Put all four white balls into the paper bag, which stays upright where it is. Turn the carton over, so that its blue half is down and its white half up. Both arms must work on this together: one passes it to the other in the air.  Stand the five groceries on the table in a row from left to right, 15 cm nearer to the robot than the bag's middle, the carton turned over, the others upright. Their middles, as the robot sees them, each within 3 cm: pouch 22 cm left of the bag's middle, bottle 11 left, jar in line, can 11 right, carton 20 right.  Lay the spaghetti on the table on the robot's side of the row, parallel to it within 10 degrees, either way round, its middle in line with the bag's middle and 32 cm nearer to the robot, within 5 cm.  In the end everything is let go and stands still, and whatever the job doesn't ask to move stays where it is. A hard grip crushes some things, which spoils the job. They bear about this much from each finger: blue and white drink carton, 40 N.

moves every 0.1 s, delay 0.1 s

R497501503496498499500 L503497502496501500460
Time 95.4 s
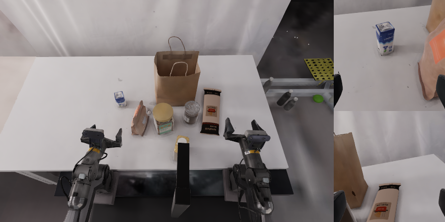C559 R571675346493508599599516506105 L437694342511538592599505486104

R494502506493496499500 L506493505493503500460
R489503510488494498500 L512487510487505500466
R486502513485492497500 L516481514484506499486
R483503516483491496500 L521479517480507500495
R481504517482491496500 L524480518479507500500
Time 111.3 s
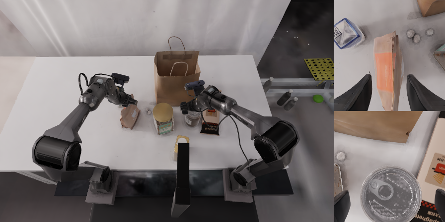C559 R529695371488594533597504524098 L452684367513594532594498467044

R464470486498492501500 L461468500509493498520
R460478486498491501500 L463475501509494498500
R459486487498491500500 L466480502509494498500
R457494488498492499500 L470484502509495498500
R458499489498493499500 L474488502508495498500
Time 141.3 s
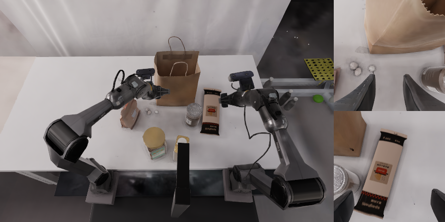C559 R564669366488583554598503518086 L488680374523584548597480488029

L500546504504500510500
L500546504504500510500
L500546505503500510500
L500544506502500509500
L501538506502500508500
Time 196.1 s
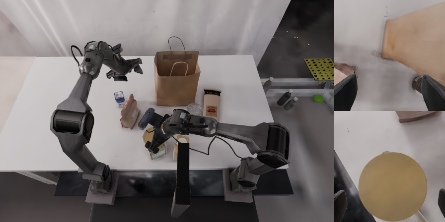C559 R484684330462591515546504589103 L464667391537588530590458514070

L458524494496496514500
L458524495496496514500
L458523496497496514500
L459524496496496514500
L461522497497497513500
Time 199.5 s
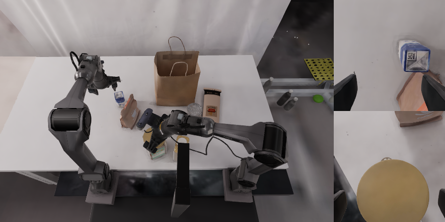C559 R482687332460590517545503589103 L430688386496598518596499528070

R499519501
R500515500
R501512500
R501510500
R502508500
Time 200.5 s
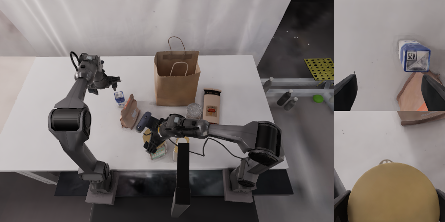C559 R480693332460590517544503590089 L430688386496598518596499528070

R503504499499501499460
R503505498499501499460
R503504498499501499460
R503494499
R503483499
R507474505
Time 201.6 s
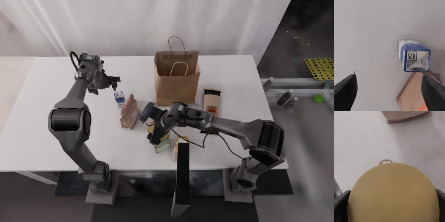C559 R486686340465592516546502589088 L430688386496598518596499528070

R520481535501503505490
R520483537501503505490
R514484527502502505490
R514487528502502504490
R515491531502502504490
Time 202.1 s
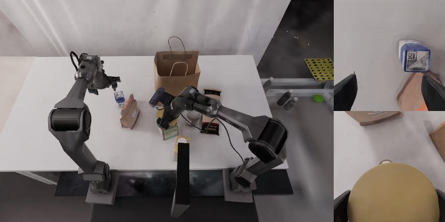C559 R494684353466592518550502587088 L430688386496598518596499528070

R518493536501503504490
R516499535501503504490
R512502530502502504490
R508503524502502504490
R504500517502502504490
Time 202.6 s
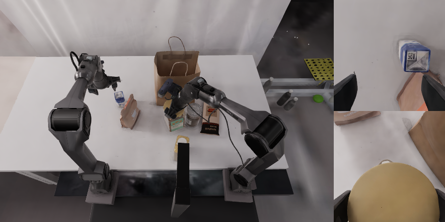C559 R502687366466592518552502586088 L430688386496598518596499528070

R501502510502502504490
R499504506502501504490
R499505505501501504490
R499504506501501504490
R499499505502502504490
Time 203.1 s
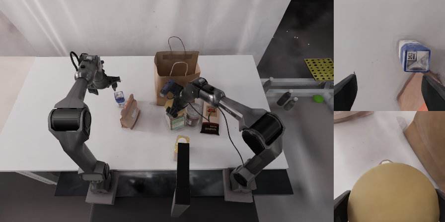C559 R503691369466592518552502586088 L430688386496598518596499528070

R498498504502502504490
R498498503502502504490
R498500503501502503490
R498501502501502503490
R499502501
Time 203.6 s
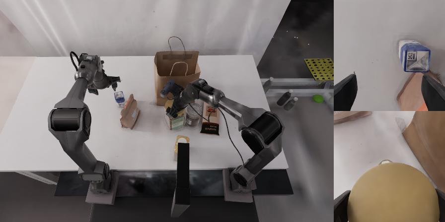C559 R503693370464591520552502585088 L430688386496598518596499528070

R499502501
hold
R501501499499501501517
R501501499499501501517
R501501499499501501513
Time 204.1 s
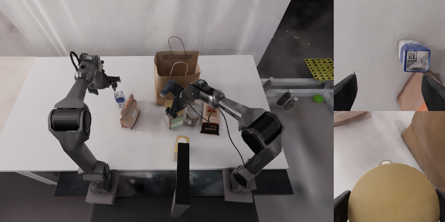C559 R503693370464591521552502585096 L430688386496598518596499528070

hold
R501501499
hold
R501501499
R501501499
hold
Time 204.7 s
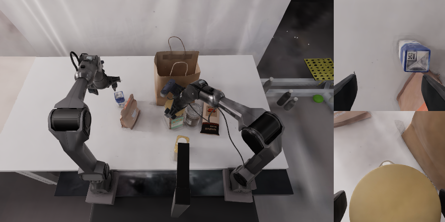C559 R503693370463591520553502585103 L430688386496598518596499528070

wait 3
R502489498
R504479497
R506469492
R508463488
R509469477500500499468
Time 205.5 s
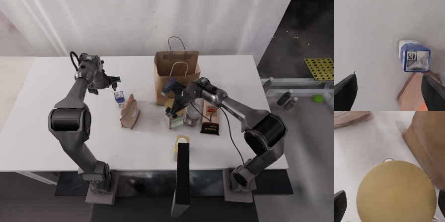C559 R504688369462590520553503585103 L430688386496598518596499528070

R510476467500500498468
R508485467500500498482
R508494463499500497500
R508499459498501497500
R509501456498501497500
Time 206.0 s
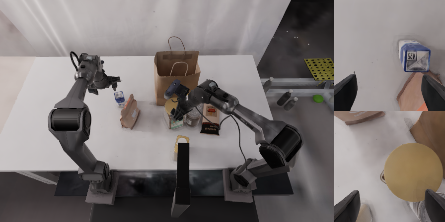C559 R506679357462590520553503585072 L430688386496598518596499528070

R507501467499501497500
R507502467
R508503465499500498500
R508504462
R506503475
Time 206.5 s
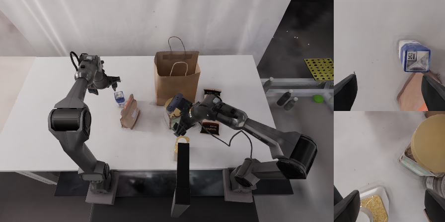C559 R509679341464591519553503585072 L430688386496598518596499528070

R506502479
R506502481
R506502480499500497500
R506502483
R506502486
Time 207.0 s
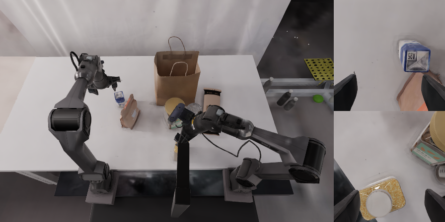C559 R510680332464592518553504585072 L430688386496598518596499528070

R505502488
R505502490
R505502491
R505501494
R504501494
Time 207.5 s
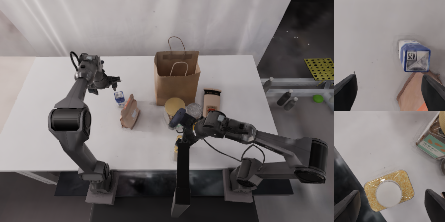C559 R511681327464592517553504585072 L430688386496598518596499528070

R504501493
R504501494
R504501497
R504501499
R504501500
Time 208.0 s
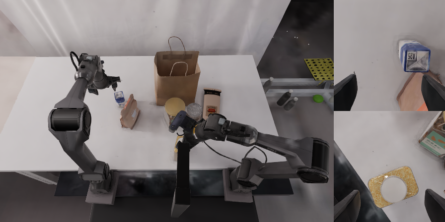C559 R511681325465592517553504585072 L430688386496598518596499528070

R504501500
R503501500
R503500500
R503500500
R503500500
R503500500
R503500500
R502500500
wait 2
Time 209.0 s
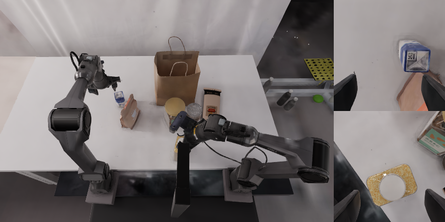C559 R512681325466592518553503585072 L430688386496598518596499528070

hold
R499507501
R498515502499500499500
R497522503
R494525504
R494524504
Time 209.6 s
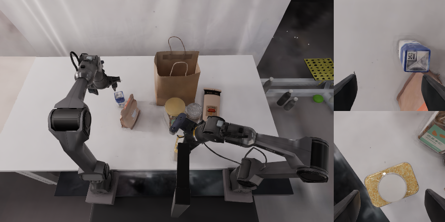C559 R512685325467593517553503585072 L430688386496598518596499528070

R494521505
R495516504
R496513504
R497510503
R497508503
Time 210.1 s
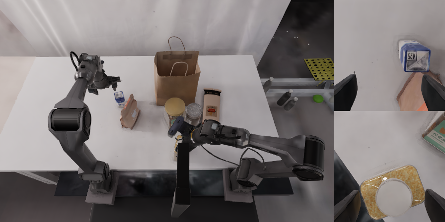C559 R511692326467593517552503585072 L430688386496598518596499528070

R498506503
R498505502
R499504502500500500460
R499504502500500500460
R498503502500500500460
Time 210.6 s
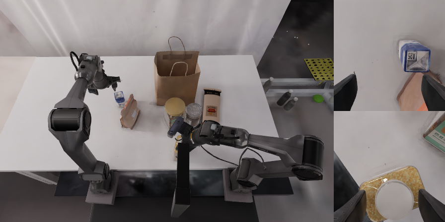C559 R511693326466593517552503585049 L430688386496598518596499528070

R499504501499500500461
R499504501499500500461
R499504501499500500461
R499504501
R499494501
R499483501
R494473505500501500490
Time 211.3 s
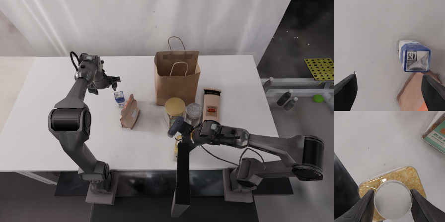C559 R511692326467593517552503585039 L430688386496598518596499528070

R486463509
R471462518502502505490
R462465525502503506490
R463472525502503505490
R463477527502503505490
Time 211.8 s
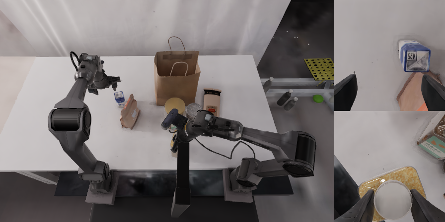C559 R506684330471594517555502584039 L430688386496598518596499528070

R462480529502503505490
R460482532502504505490
R470483523502503506490
R471484525502503506490
R470485530502503506490
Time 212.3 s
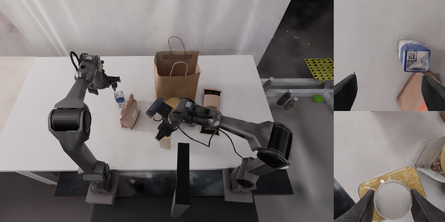C559 R494682339473595517558502581039 L430688386496598518596499528070

R464485536502504506490
R472484527502503506490
R476485529503502506490
R478486533503503506490
R475487541503503506490
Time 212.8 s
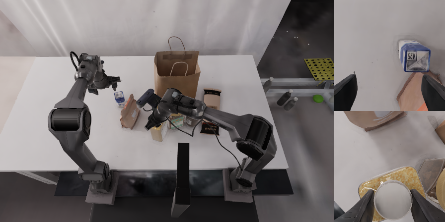C559 R485683350474595518562502578039 L430688386496598518596499528070

R480486531503502506490
R482487532503502506490
R483489536503502506490
R483490540503503506490
R485495538504502506490
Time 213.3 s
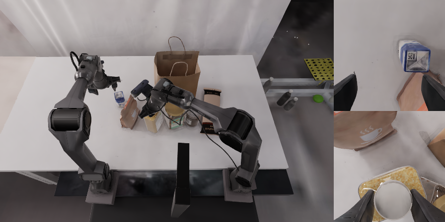C559 R479685363475595519566502575039 L430688386496598518596499528070

R488497532504502506490
R489497526504501506490
R489491519504500506490
R489489515505500507490
R489489512505499508490
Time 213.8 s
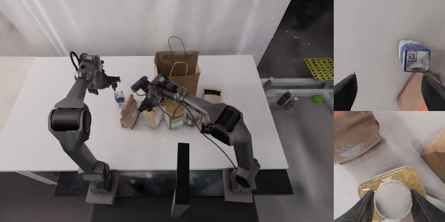C559 R478692372478596519568502573039 L430688386496598518596499528070

R490490511505500508490
R491492510504500507490
R493495508503500506490
R494498507503500505490
R495499506503500505490
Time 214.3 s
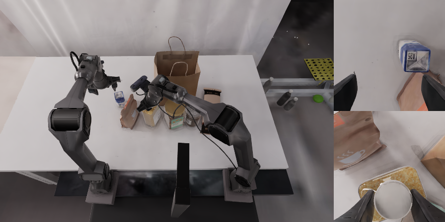C559 R476692373475594521568502573039 L430688386496598518596499528070

R495500506502500505490
R494502506502500504490
R494502506502500504490
R495501506502500503490
R495501505501500503524
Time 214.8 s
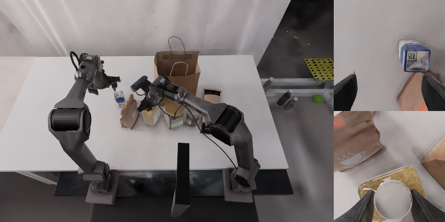C559 R476692373473594522568502573039 L430688386496598518596499528070

R495501505501500503524
R495501505501500503520
R497502504
R498503503
R499503503
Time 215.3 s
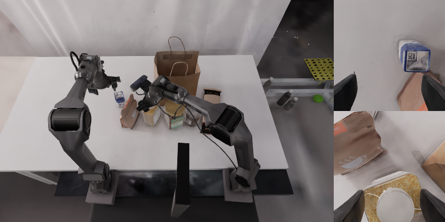C559 R475692374471593524568502573062 L430688386496598518596499528070

R499503502
R499503502
R499503501
R499503501
R499503501
R499503501
R499503501
R500502501
hold
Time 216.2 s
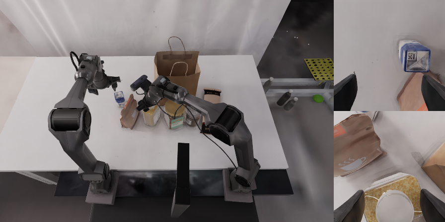C559 R475692375471593524568503573062 L430688386496598518596499528070

hold
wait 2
R501490499 L508507504
R503479497 L516513508
R508469494 L522518510
R513461490500502500500 L524519511499500499500
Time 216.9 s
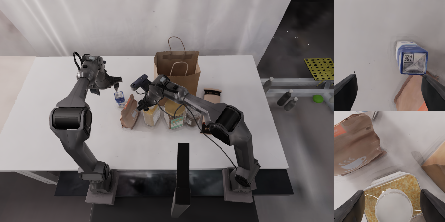C559 R475691374471593523568503573062 L432690387496598518596499528070

R525464487501506500540 L520515509
R534472485501509500540 L515511507
R532482487501509500525 L510504506
R536492490500510500506 L507501506
R540497491500511500500 L506500505
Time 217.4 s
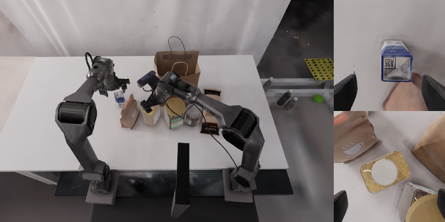C559 R485681369473593525573504568101 L439697389497599515596499528070

R544498492501513500500 L506500505
R531496495502510500500 L505499505
R531497499501510501500 L503498505
R535499501500510501500 L502497504
R543501501499512501500 L502497504
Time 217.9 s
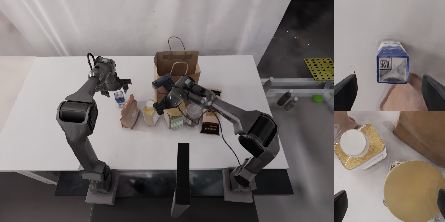C559 R500681366477594527582504558101 L440698389497599515596499528070

R531499501500510501500 L502496504
R531500502499510502500 L502496504
R534501504498511502500 L502497504
R541503505497512502500 L502497504
R529501503498509502500 L502496504
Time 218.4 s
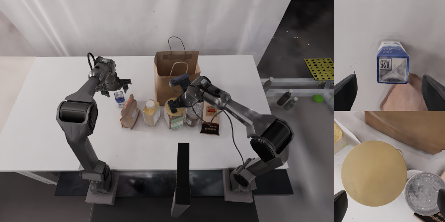C559 R516683367481594527590505544101 L440698389497599515596499528070

R529503505498509502500 L502496504
R532504507498509501500 L502497504
R539506509497511501500 L502497504
R528503506498508501500 L502496504
R527505506497508501500 L502496504
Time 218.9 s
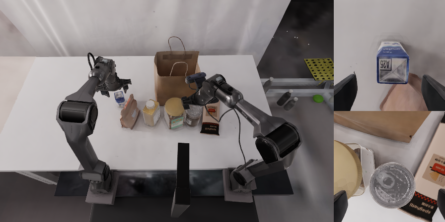C559 R530686370484595525595508530101 L440698389497599515596499528070

R530507508496509501500 L502496504
R537510511496511500500 L502496504
R526508508497508500500 L502496504
R524514509495508499500 L501497503
R525519512493510499500 L501498502
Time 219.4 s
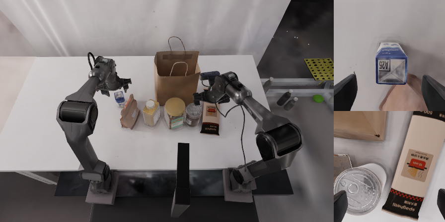C559 R543690374487596523598510516101 L440697390497599516596499528070

R527522514492511499500
R523527516492511498500
R516528516492510498500
R511525515494509498500
R508522513495509498500
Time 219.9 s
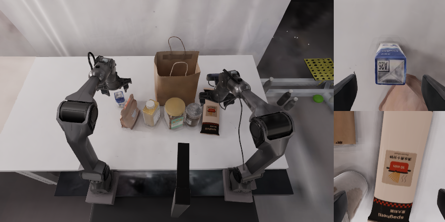C559 R552701379491599512600508501101 L440697390497599516596499528070

R506518512496508498500
R505516511497507498500
R504512510498505498500
R504509508499504499500
R503507507499503499500
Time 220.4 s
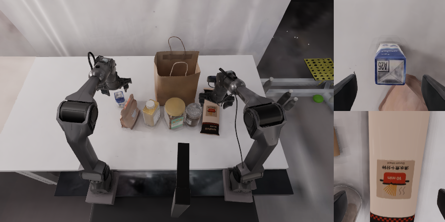C559 R554710382494600506599507492101 L440697390497599517596499528070

R503506507499503498500
R502506507499503498500
R503506506499503498500
R503505506499503499500
R502502505
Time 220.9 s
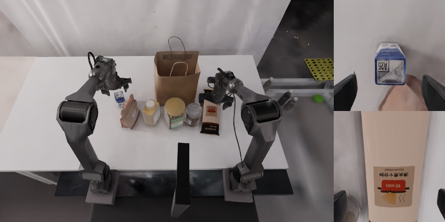C559 R555714383495600503599505488101 L440697390497599517596499528070

R502500505
R501498504
R501498503
R501498503
R501498503
R501498503
R501498503
R501498503
R501498503
R501499501
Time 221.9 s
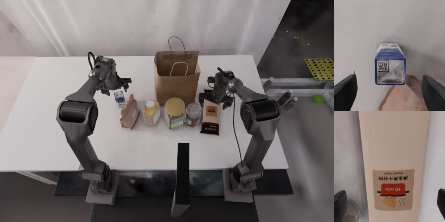C559 R555714384495600503599505487101 L440697390497599517596499528070

hold
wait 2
R507499499
R513497499
R512495498
R508493497
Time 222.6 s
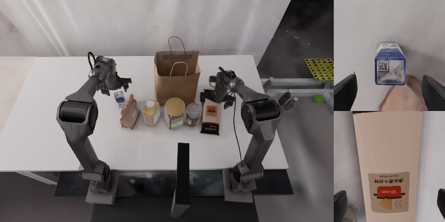C559 R557714385495600504599505485101 L440697390497599517596499528070

R501498497
R496503498
R493512498
R490520497
R491527497
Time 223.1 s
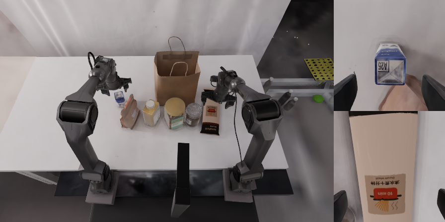C559 R558715385495600504599505485101 L440697390497599517596499528070

R494529498
R497526498
R498522498
R498517497
R498513497
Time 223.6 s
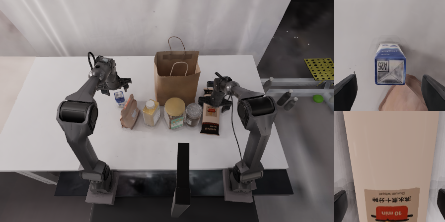C559 R556724385495600504599505486101 L440697390497599517596499528070

R499510497
R499508497
R499506496
R498504496
R498503496499499499460
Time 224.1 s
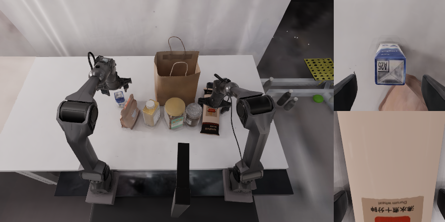C559 R556727385495600504599505486101 L440697390497599517596499528070

R498503496499499499460
R499503496499499499460
R499503496499499499460
R500503496499499499460
R500503496498500500460
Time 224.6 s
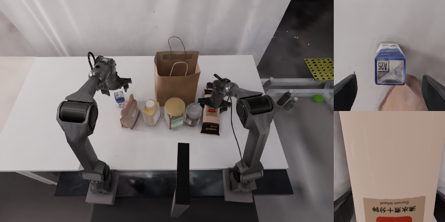C559 R556727385496600504599505486084 L440697390497599517596499528070

R499503496
R499492495
R499481495
R506466496499498499490
R514452496500496500490
R521443491502492500490
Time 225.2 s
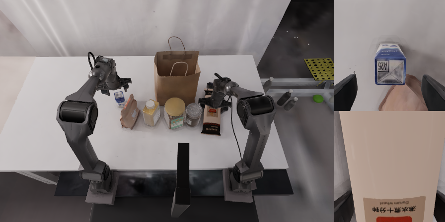C559 R557724383496600500599504486084 L440697390497599517596499528070

R525440485503487500490
R520444471502482500490
R514448460502479500490
R503454454502477500490
R495459452502476500490
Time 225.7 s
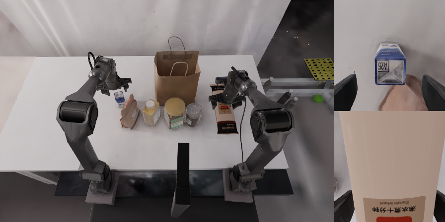C559 R565704374496600502600504504084 L440697390497599517596499528070

R484465459504477501490
R475470465506477502490
R476478475505482502490
R472481478506484503490
R467481479506484504490
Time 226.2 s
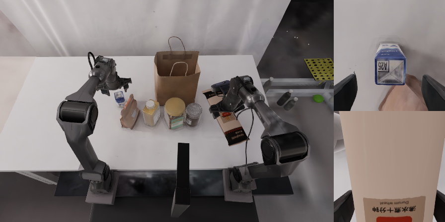C559 R559693360495600504595503533084 L440697390497599517596499528070

R468482481506485504490
R465482480506484505490
R464483478506484505490
R467484479506485505490
R466486477505485504490
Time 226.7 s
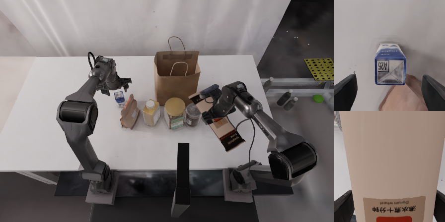C559 R546688352490599509585504552084 L440697390497599517596499528070

R464488475504484503490
R467490477503486503490
R468492475502485502490
R468492474503484502490
R471492476503486502490
